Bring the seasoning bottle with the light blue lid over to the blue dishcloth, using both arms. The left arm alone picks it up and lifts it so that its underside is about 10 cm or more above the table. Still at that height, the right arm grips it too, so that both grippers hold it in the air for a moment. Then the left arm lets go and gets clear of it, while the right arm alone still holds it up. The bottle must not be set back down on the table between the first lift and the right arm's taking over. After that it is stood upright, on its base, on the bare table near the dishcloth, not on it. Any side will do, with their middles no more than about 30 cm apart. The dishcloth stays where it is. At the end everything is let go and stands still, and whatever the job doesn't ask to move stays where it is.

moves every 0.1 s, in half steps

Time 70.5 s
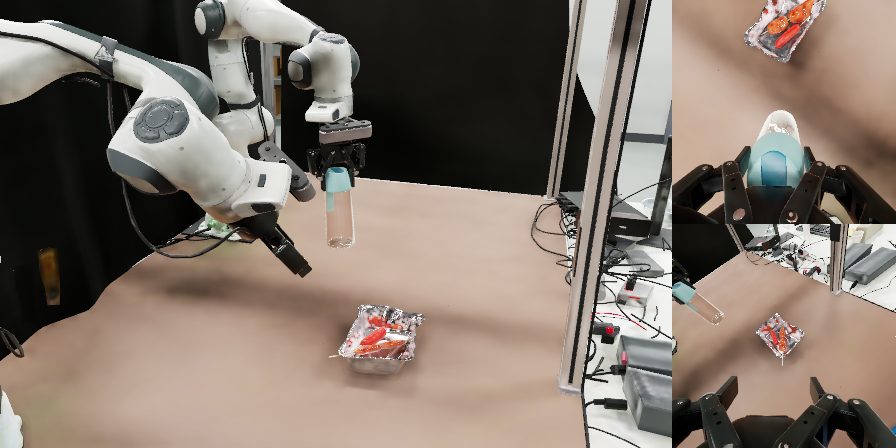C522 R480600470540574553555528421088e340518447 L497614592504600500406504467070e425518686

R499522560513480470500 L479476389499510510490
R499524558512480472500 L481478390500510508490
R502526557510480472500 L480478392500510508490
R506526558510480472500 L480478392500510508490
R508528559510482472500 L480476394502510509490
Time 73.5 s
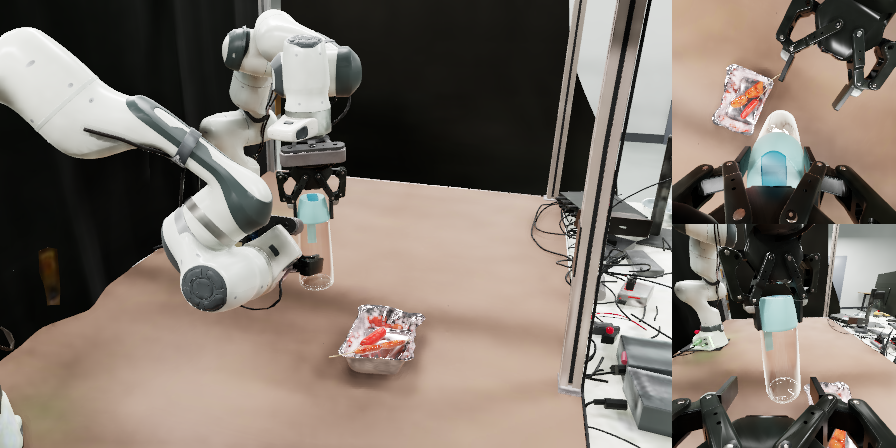C522 R477620515531528591594501467088e368522448 L485610533503600500401502486070e450540648

R514492510504500495500 L491490487502502507490
R510494507 L494488486
R507498504 L496486484
R504500501 L502484488
L502484492
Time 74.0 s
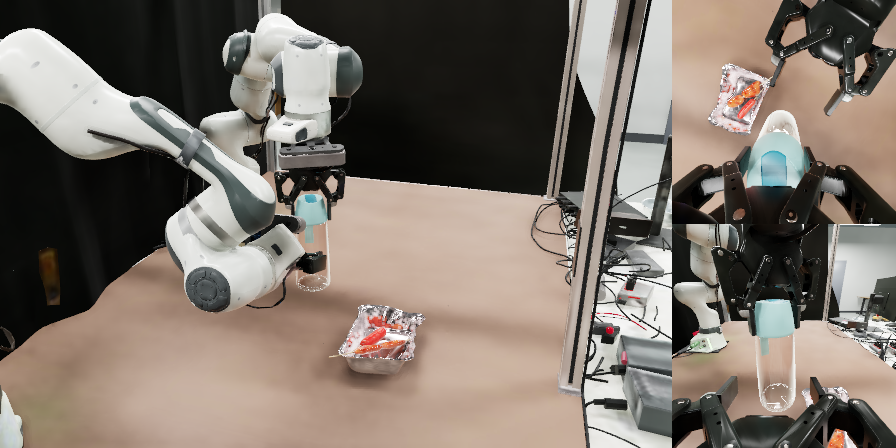C522 R479619516532526591595500467088e369523449 L484609531501600501401501486070e451542646

L501490498
L498494501
L497500503
L497502503
L499502504
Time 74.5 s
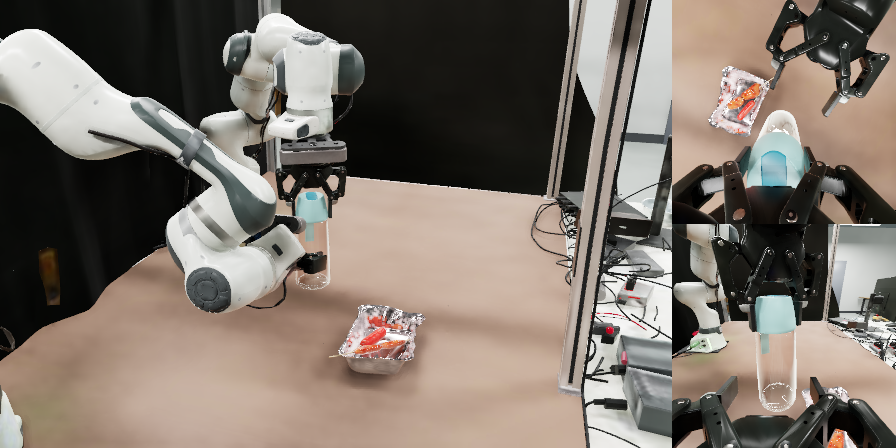C522 R479619516532526591595500467088e369523449 L484608531500600500401500487070e451542646

L499502504
L499502504
R505502518
R510506536
R517512555
R522520567
R522524552
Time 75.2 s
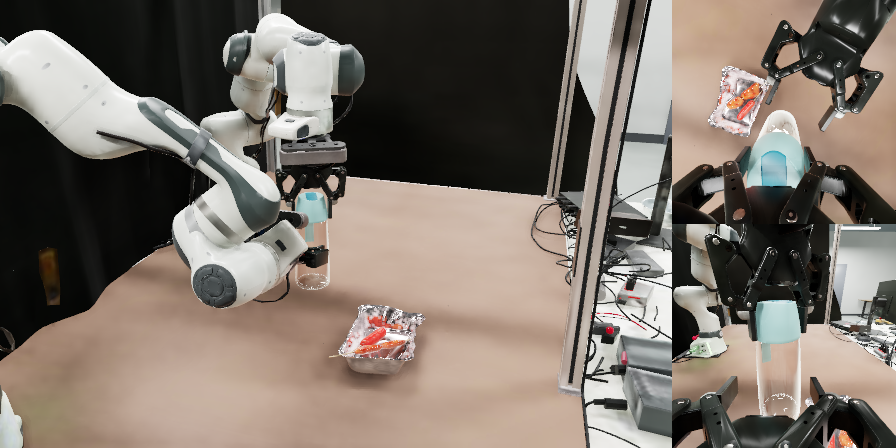C522 R480619524531524592595501468088e371524450 L484609531499600501401499487070e451542646

R526528547
R526526539494502500500
R525522535494502500500
R522520530494504500500
R521518527494504500500
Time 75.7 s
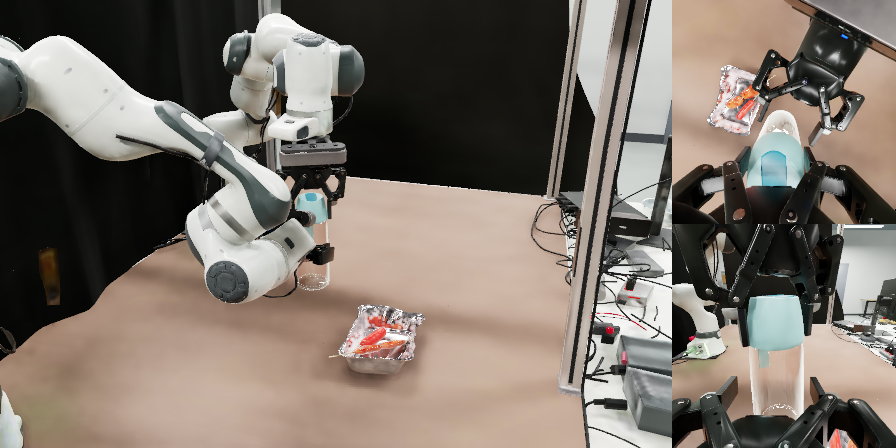C522 R482621531530524592595501469088e375526452 L484609531499600501401499487070e451542646

R518518524494504500500
R517518522494502500500
R515518519494502500500
R515516519494502500500
R515516519494504500500
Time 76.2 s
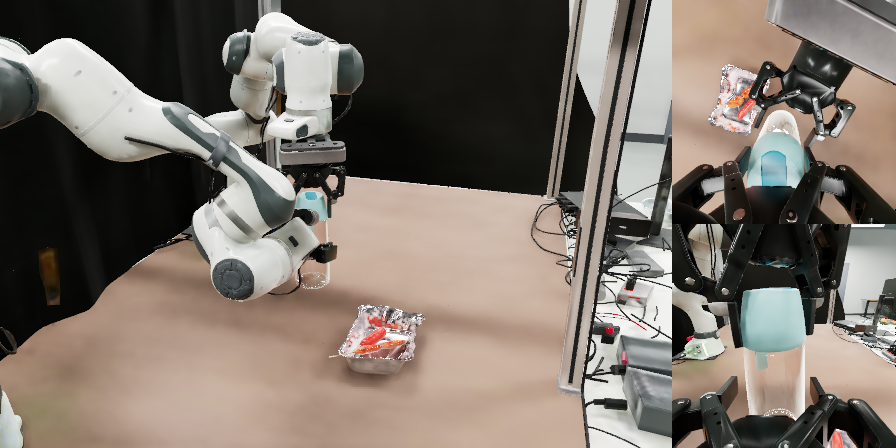C522 R484622534530524592595501469088e377527454 L484608531500600501401500487070e450542646

R514514515494504500500
R512514510494504500500
R511512505494504500500
R510512501
R508512500
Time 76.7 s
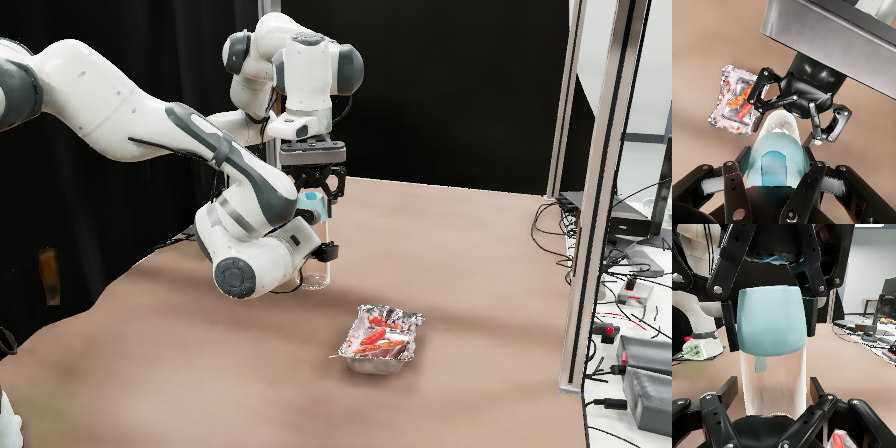C522 R484622536531524592595501468088e378527454 L484608531500600501401500487070e450542646

R508512500
R506510502496502499460
R503506503498500499460
R502504501500500500460
R502502499500500500460
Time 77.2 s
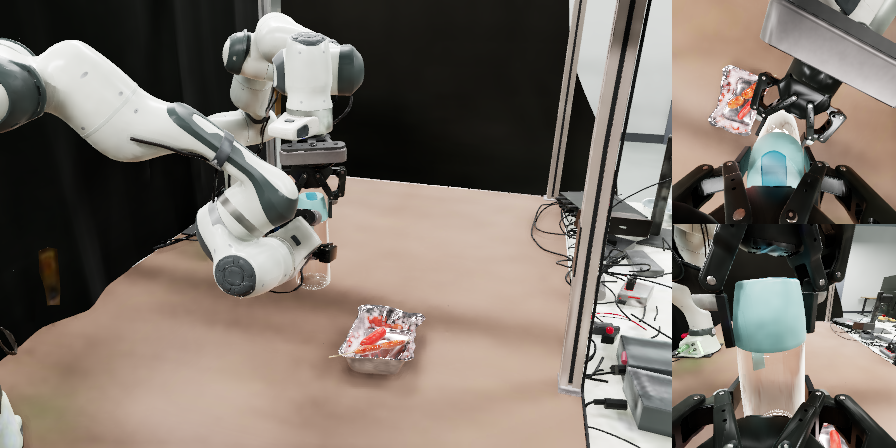C522 R485624536532526591595500467072e379527454 L484609531500600501401500487070e451542646

R501500498500500500460
R501500498500500500460
R501500498500500500460
hold
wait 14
L499498498500500500519
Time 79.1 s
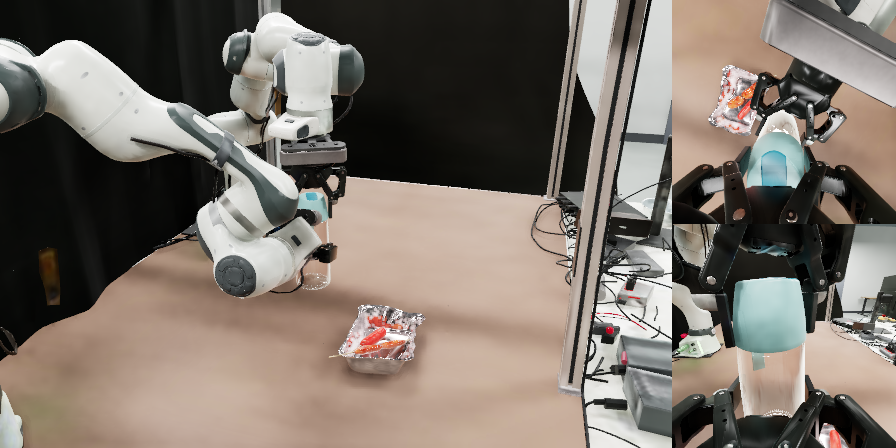C522 R485624536532526591595500467072e379528454 L484609531500600501401500487069e451542646

L498498499500500500519
L498498499500500500519
R499496502 L500502500500498500511
R499488504 L506508502
R498484506 L508512502
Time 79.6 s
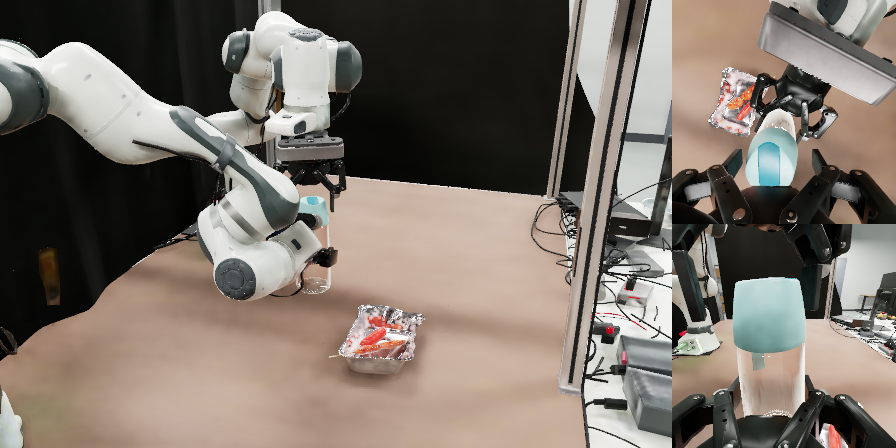C522 R486626535532527591594500467072e379528455 L483607531500600499401500487088e450541646

R498484506 L508514502
R496486505 L506514502
R494488505 L504512501
R493492504 L502508501
R491492503
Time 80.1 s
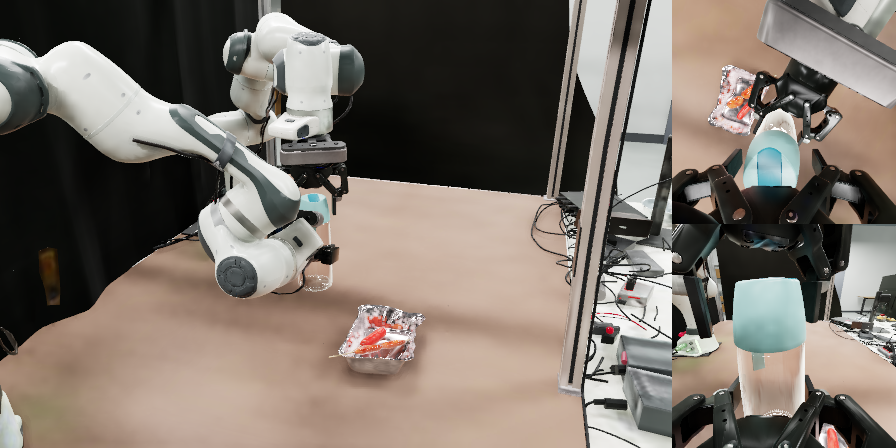C522 R486624536532526591594499467072e379528455 L484609531499600500401499486088e451542646

R491494502
R492496500 L498478499
R492500500 L498458499
R492502498 L498428499
R494502498 L497404503
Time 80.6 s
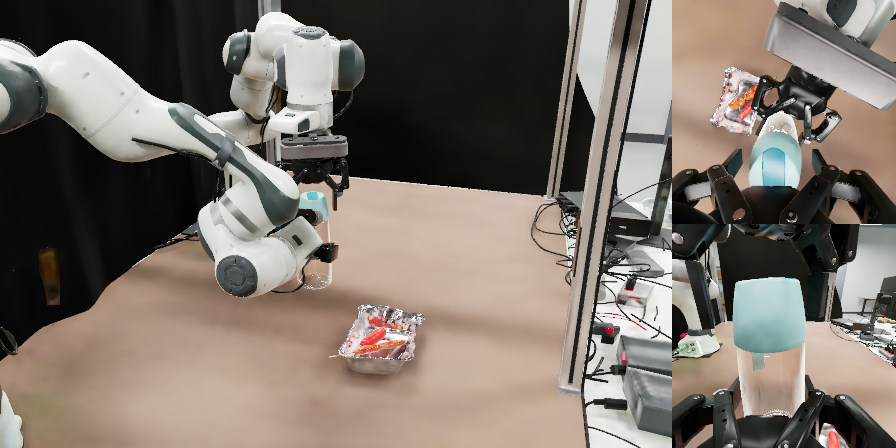C522 R486623536532526591595499467072e379528454 L484604531500600499401500486088e450542646

R494502498 L496404505
R497500482 L498402514
R499500468 L499406525
R501500456 L503412532
R502502444 L504416549
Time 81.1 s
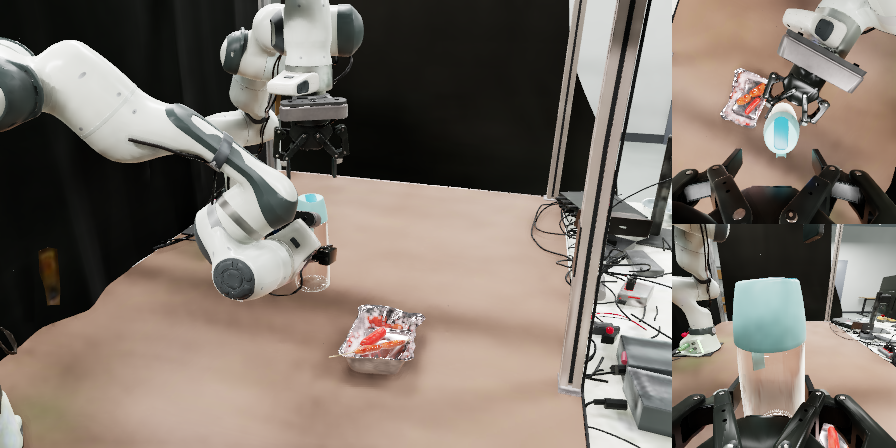C522 R485624533532526591594500467072e378527454 L484588533500600499401500484088e449541646

R502502438 L504420564
R502504438 L503426574502506501500
R500502435 L505428587504506501500
R501502434 L504434597504506499500
R501502442 L502448590506506500500
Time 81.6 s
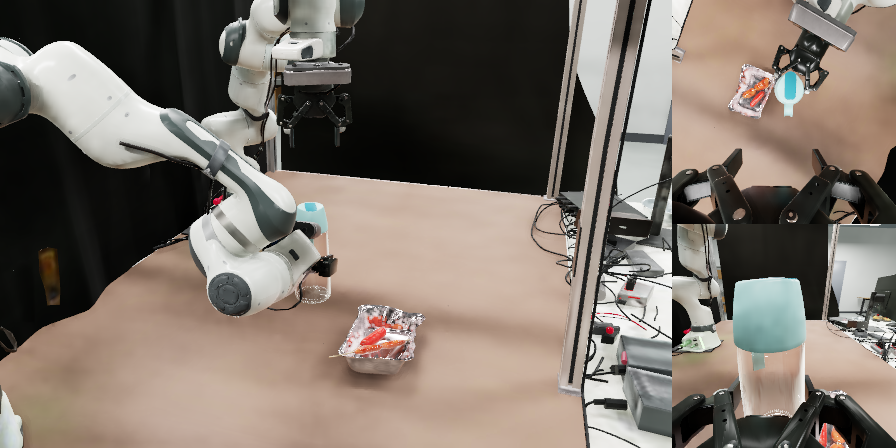C522 R486625522532526591594499467072e378527451 L486574543500600498401499485088e447535652

R500502435 L498456583506504500500
R500502429 L496464578506504500500
R501502421 L495478559506504500500
R501502413 L495490544504506499500
R501502413 L495498532504506499500
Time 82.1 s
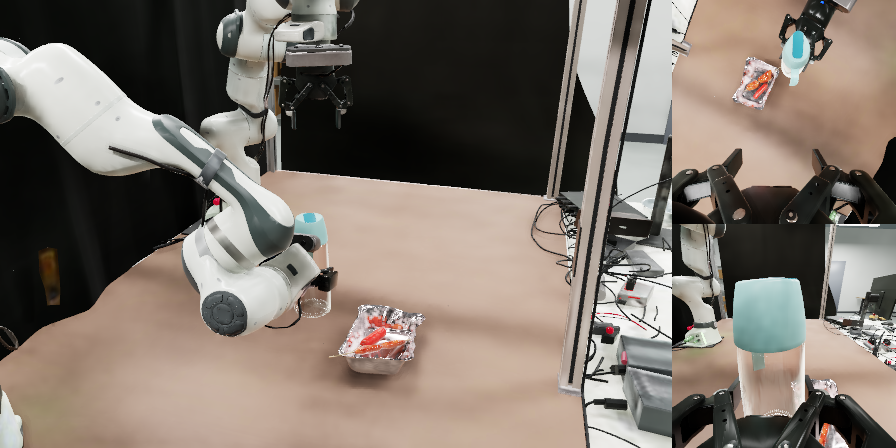C522 R486625509532526591594499467072e377526447 L486568551500600498401500484088e445531659

R501504413 L494502525504506501500
R500504415 L496502520504504501500
R500504415 L499500518
R502504415 L499498516
R502506415 L498496514
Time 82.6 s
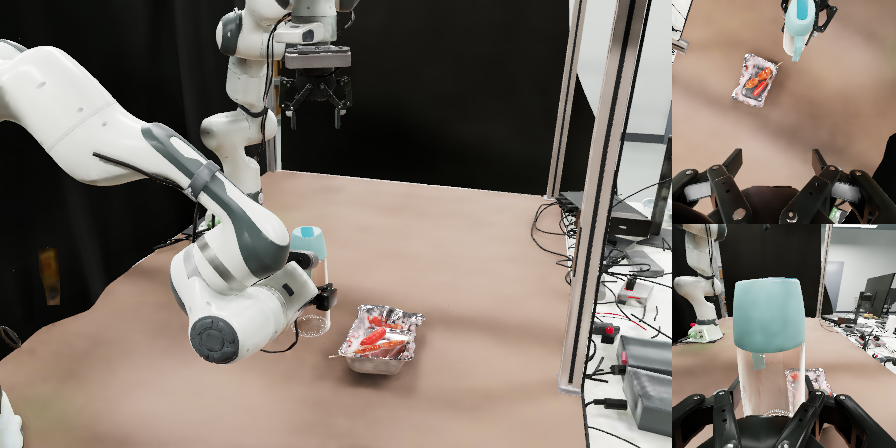C522 R485626493532526591594499467072e377526443 L486569553500600499401500486088e445530660

R504506416 L497496510
R506508416 L498498506
R509510415
R513512414
R515516415
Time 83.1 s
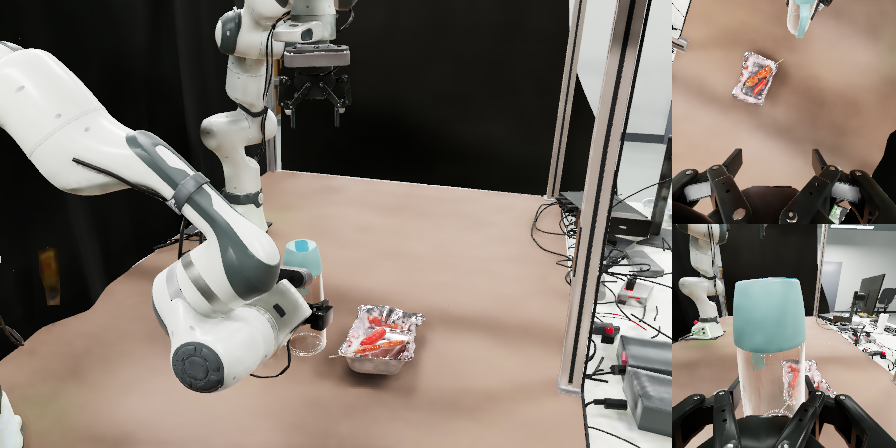C522 R484626478533526591594499466072e377527439 L485568554500600500401500486088e444529661

R519520414
R519528414
R521534416
R520544418
R521552423
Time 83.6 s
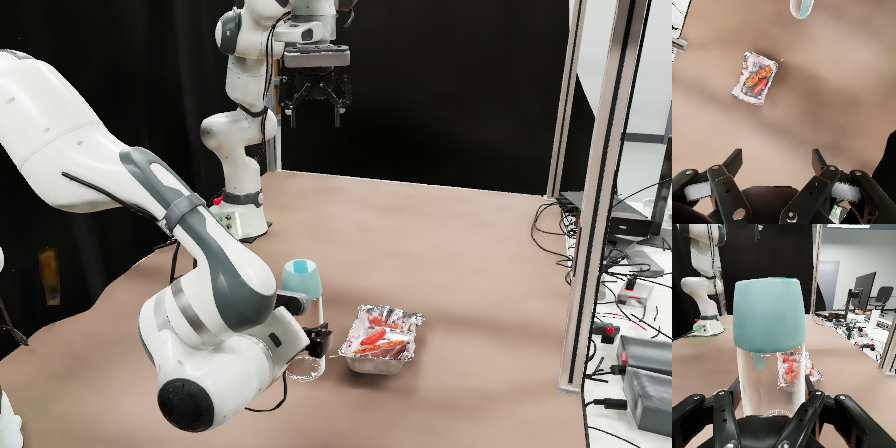C522 R484629463533526591594500466072e381529434 L486568554500600500401500486088e444529661

R519564429
R520572433
R519582443
R517588449
R516594459501494498490
